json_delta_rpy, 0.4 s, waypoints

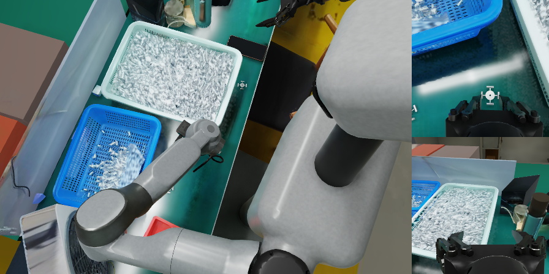R 300 -452 298, 75 31 -58, 38 -93 -1, 89. L 350 -35 13, 31 -3 -95, -10 -99 0, 33. Camera 149 207 1109, 14 -27 -95, -89 -45 0

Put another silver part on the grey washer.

{"left": {"position": {"x": 0.0, "y": 0.0, "z": 16.0}, "rotation": {"roll": 0.2, "pitch": 0.5, "yaw": -0.5}, "grip": 0.23}}
